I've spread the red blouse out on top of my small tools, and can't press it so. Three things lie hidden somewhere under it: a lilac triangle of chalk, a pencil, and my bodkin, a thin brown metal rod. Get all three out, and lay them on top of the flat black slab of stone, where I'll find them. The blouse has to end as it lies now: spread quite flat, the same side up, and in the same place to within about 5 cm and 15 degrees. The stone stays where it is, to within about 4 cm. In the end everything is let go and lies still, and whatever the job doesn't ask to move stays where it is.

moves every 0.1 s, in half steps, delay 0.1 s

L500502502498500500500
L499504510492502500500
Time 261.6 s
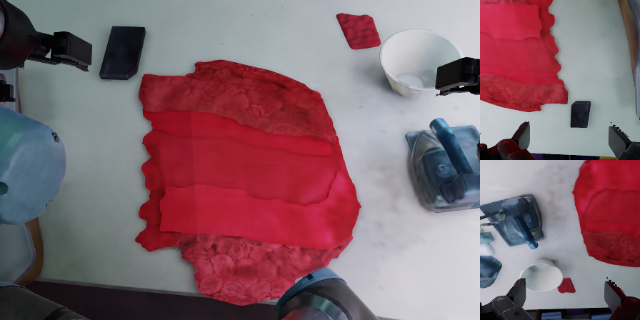C561 R579610338504588548401498512088 L433611354504588548400501507088

L495508524482504501500
L490514539472506502500
L483524553464506498500
L476532564458506495500
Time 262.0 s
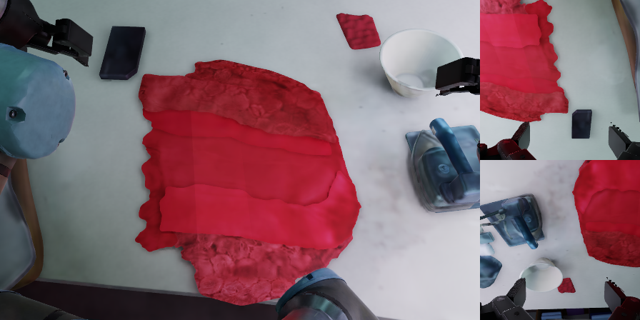C561 R579610338504588548401498512088 L432614360504594533400501510088

L464542572455504487500
L455550579455504481500
L441560584456502475500
L431566584460500470500
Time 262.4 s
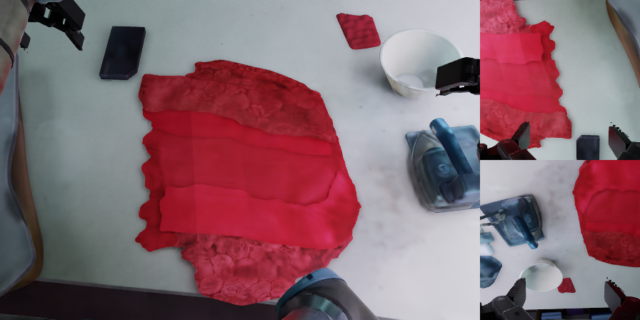C561 R579610338504588548401498512088 L425621372514599508401513510088

L421572579466496468500
L416574571472494466500
L417572559476494467500
L425564549482492471500
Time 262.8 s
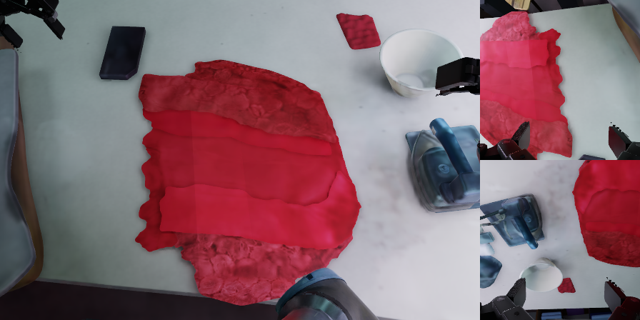C561 R579610338504588548401498512088 L409636387537592486407537502088

L440550536489494477500
L461532522493496484500
L485514509498498494500
L496504502
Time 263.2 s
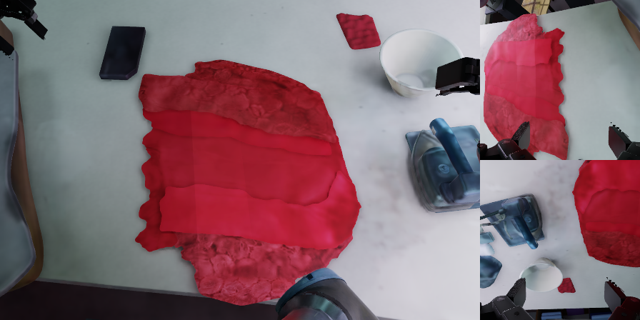C561 R579610338504588548401498512088 L401643392547586482412547497088

hold
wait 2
R498502504
R495506512498498502500
R488512527494498506500
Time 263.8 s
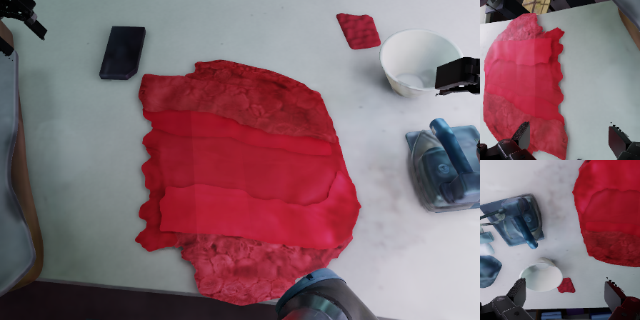C561 R579611339504588547401498512088 L401643392547587482412547496088

R479520543490496509500
R468526560487496511500
R454538573485494511500
R437548586481494511500
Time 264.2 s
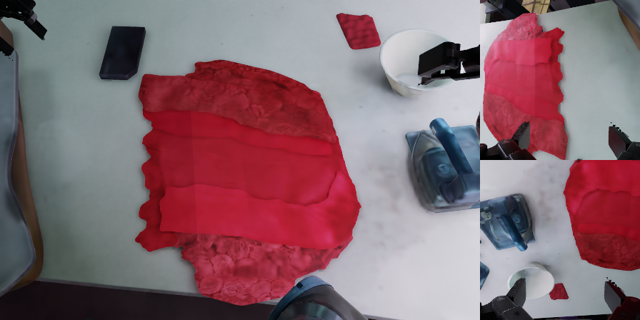C561 R573616349496591540401492510088 L400643392547587483412547496088

R418562595479492509500
R396574604476492507500
R372588604474492504500
R346602601474492500500
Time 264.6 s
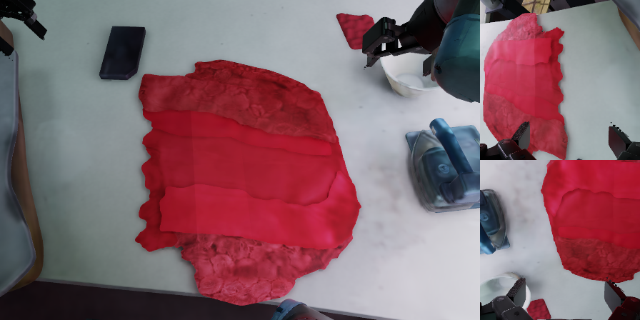C561 R555629367490596526401488506088 L400643392547587483412547496088

R321616591476492495500
R300628574478492493500
R283636553477492489500
R271644530481490485500
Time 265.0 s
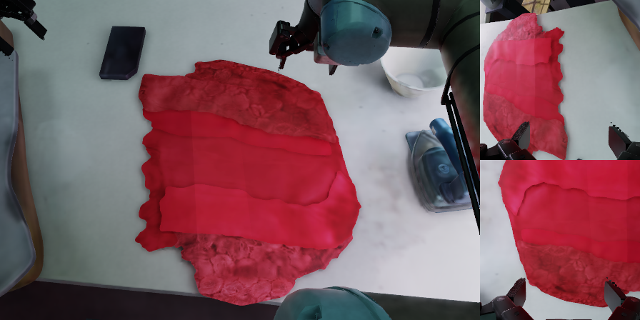C561 R519652381493599510400492502088 L400643392547587483412547496088

R268648506485490483500
R272650482489490483500
R285646459491492483500
R302640442495492482500
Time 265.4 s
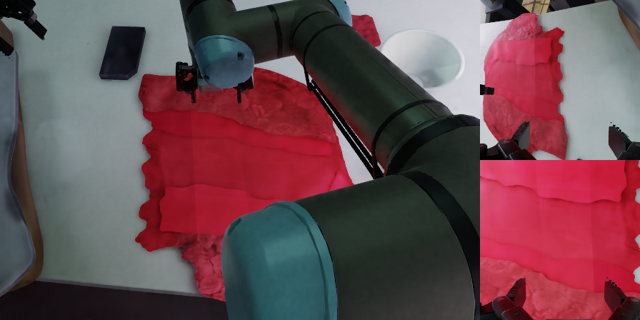C561 R477679379504600501400504496088 L400643392547587483412547496088

R326628432497492482500
R354612431499492486500
R384592435499494488500
R417570447502496492500
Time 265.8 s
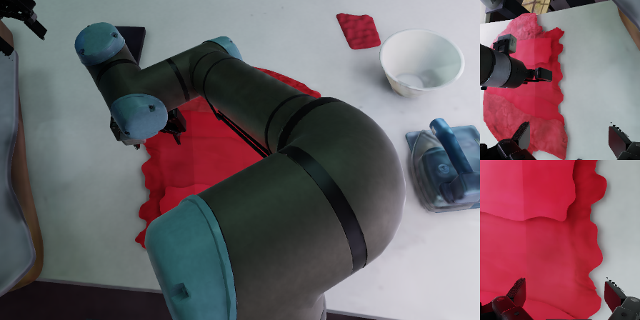C561 R449701366513599500401513491088 L400643392547587483412547496088

R450542469502498494500
R479518487
R494504498
hold
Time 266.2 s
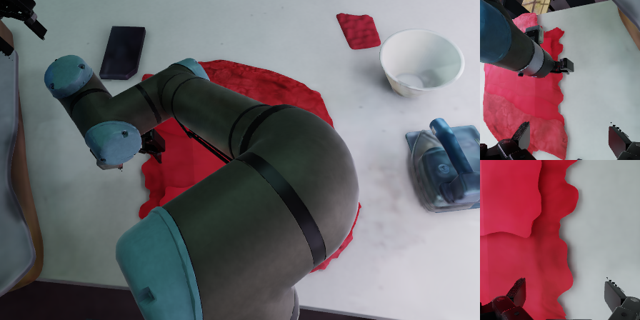C561 R443706362516599501402516491088 L400643392547587483412547496088

hold
hold
R500502500500500500460
R502504500500500500460
R504506500500500500460
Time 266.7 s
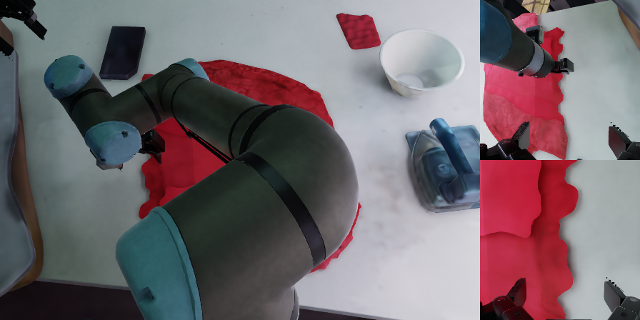C561 R442706362516599501402516491070 L400643392547587483412547496088

R504508500500500500460
R504506500500500500472
R504506500500500500479
R506506498500500500492
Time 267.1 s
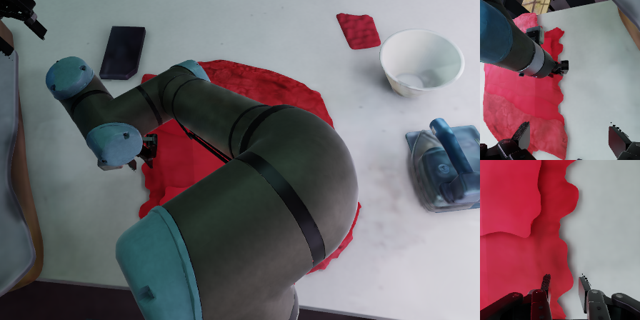C561 R443707362516599501402516491027 L400643392547587483412547496088

R504506500
R504504500
R502504500
R504506500
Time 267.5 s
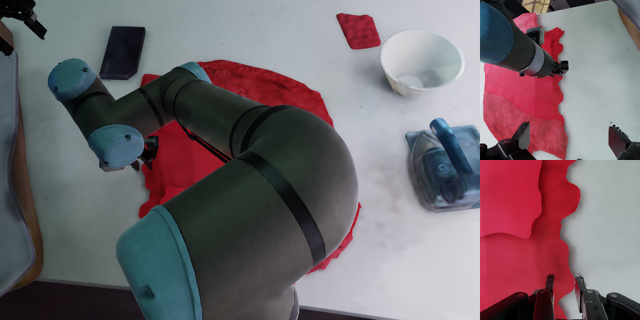C561 R443708362516599501402516491026 L400643392547587483412547496088

R504506500
R504506500
R504506500
R504508498
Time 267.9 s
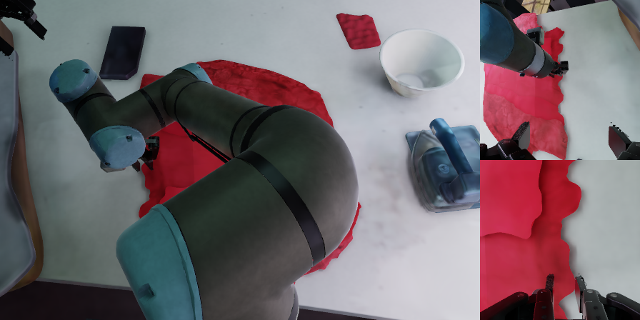C561 R444709362516599501402516491026 L400643392547587483412547496088

R504506500
R504506500
R502506500
R502508500
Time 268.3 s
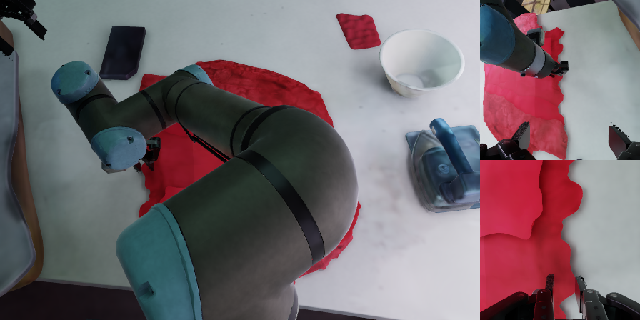C561 R444709362516599501402516491026 L400643392547587483412547496088

R502508500
R502506498
R502506498
R502506500
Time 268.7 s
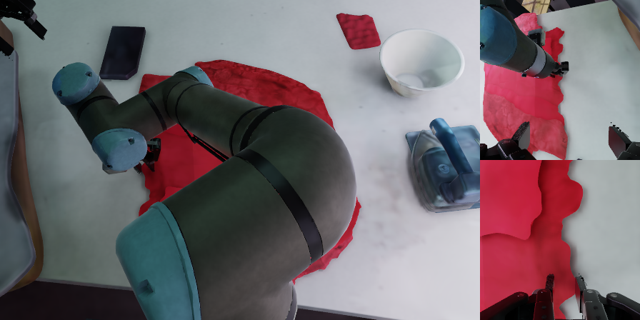C561 R444710362516599501402516491026 L400643392547587483412547496088

R500506500
R502508500
R502508500
R502508500
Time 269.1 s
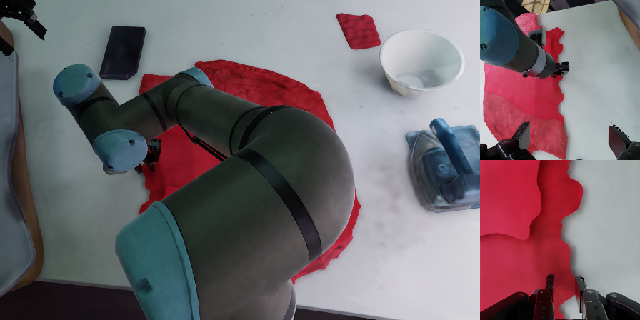C561 R444711362516599502402516491026 L400643392547587483412547496088

R502504500
R502504500
R502506498
R502508498
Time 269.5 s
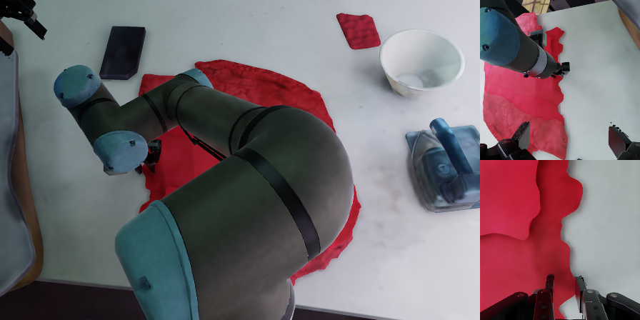C561 R444712362515599502402516491026 L400643392547587483412547496088

R502508498
R500500500
R500500500
hold
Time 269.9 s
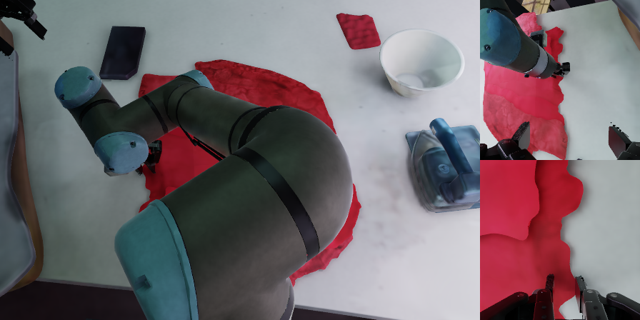C561 R444712362516599501402516491026 L400643392547587483412547496088

hold
R500500500500500500474
R500500500500500500474
R500500500500500500475
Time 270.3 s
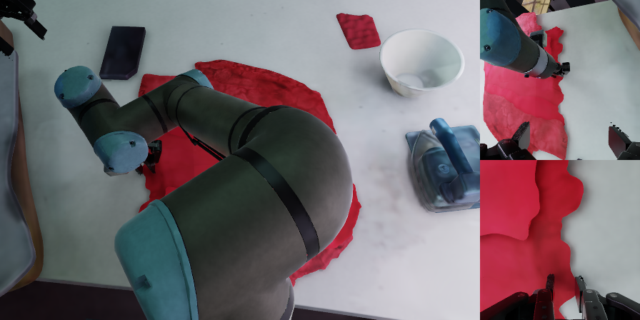C561 R444712362516599502402516491018 L400643392547587483412547496088

R500502498500500500490
R500502500500500500492
R500502500500500500492
R500502500500500500492
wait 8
R508456500499500516492
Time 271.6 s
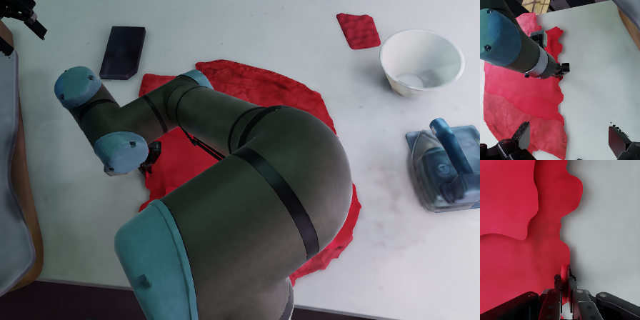C561 R444712362516599502402516491009 L400643392547587483412547496088

R514412501496500530492
R524376503497500542492
R528378504497500542492
R542384505499500542492
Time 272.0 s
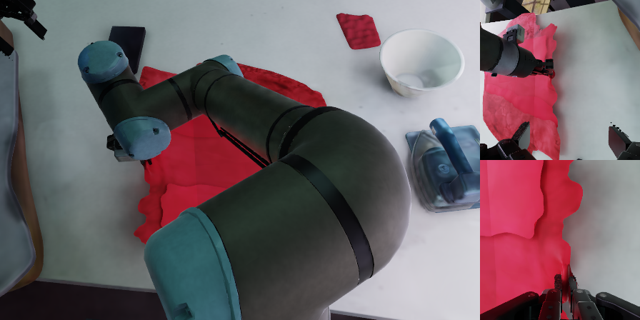C561 R448695362493600499401493491009 L400643392547587483412547496088

R551386507497500542492
R560390506496500540492
R562392506496500540492
R568396506498500538492
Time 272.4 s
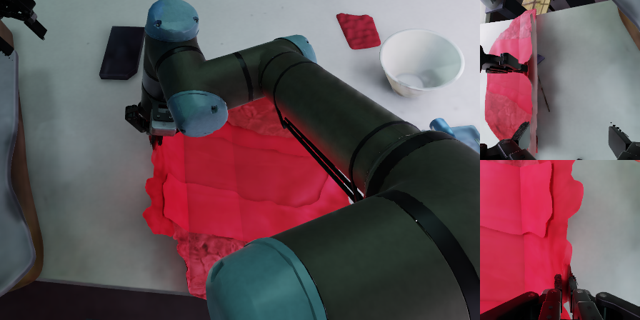C561 R458675363468595496406467491009 L400643392547587483412547496088

R572398506498500538492
R577402507498500538492
R581406507498498538492
R585410507498498536492
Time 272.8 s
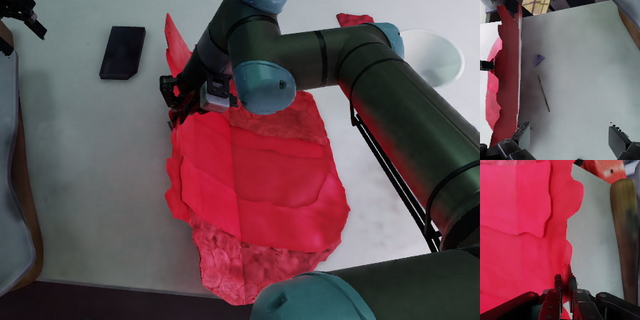C561 R472658365445584495417445492009 L400643392547587483412547496088

R587412507498498534492
R589412511498498534492
R591414511498498534492
R593416510498498532492
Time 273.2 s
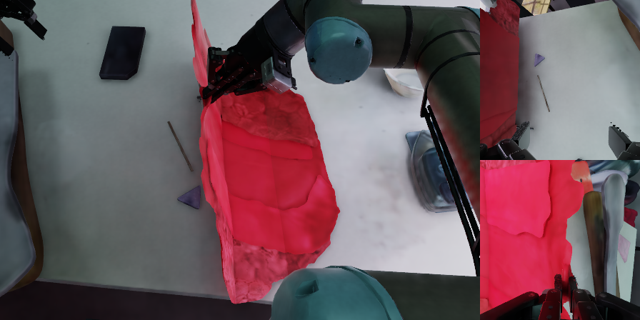C561 R488643366428569492431428492009 L400643392547587483412547496088

R593416510498498532492
R595416510498498532492
R595418510498498532492
R560448506499500520492
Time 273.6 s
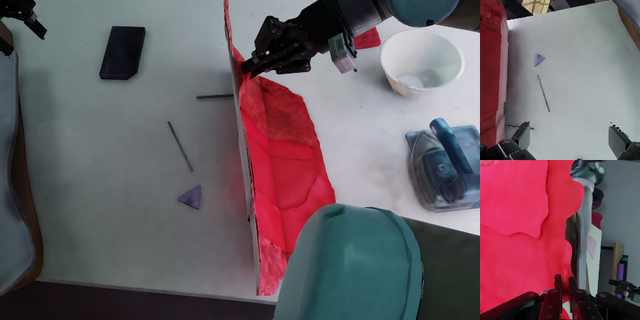C561 R506628367416553489448415494009 L400643392547587483412547496088

R524476505500500508492
hold
R498496500
hold
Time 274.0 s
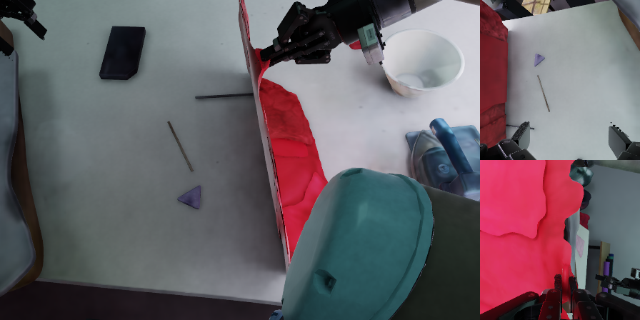C561 R509625368414550489451413494009 L400643392547587483412547496088

hold
R516500505
R557508517498502506492
R616516529495506514492
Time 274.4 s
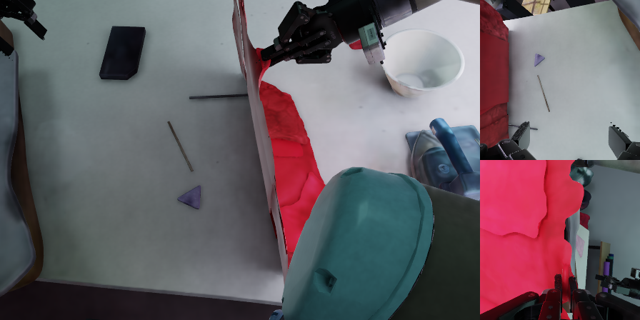C561 R511625368414549489451413494009 L400643392547587483412547496088

R666522534493508524492
R698520530494512530492
R707514518498514536492
R697508504502516536492
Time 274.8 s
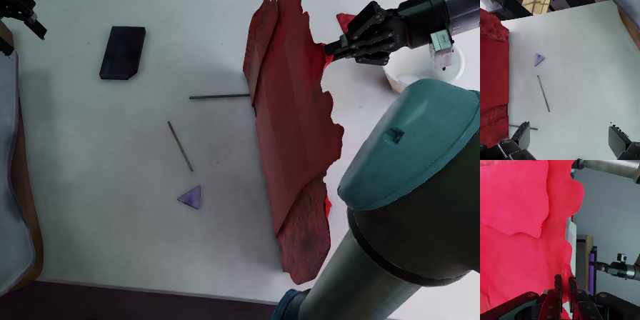C561 R546629374405532494468405500009 L400643392547587483412547496088

R662502496504514532492
R608502494503510522492
R548500497503504510492
R512500499
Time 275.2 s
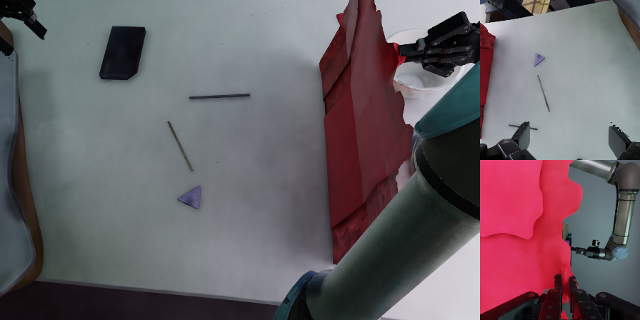C561 R568629373401517502483401500009 L400643392547587483412547496088

hold
hold
hold
hold
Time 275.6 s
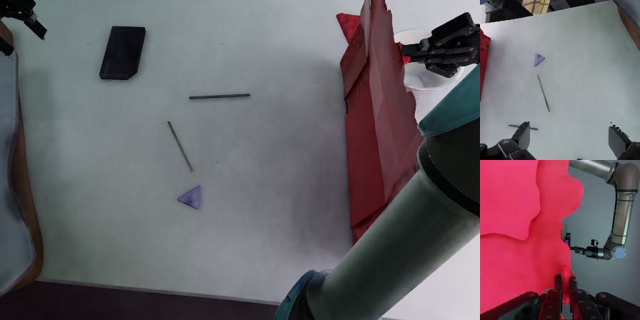C561 R568629373401517502483401499009 L400643392547587483412547496088

hold
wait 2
L504506502
L516520507496498504500
L535542512495496510500
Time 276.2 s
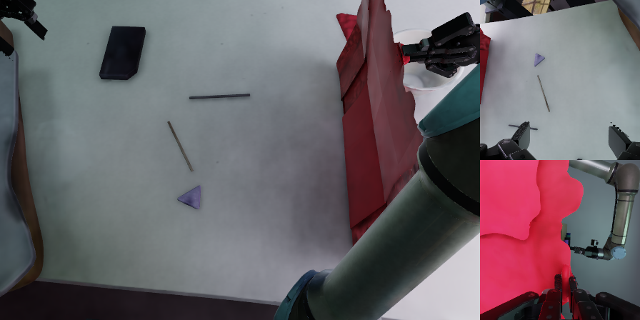C561 R568629373401517501483401499009 L401644392546587482411546496088

L555564515493494516500
L571582516493492520500
L585592515493490524500
L595604510494488528500
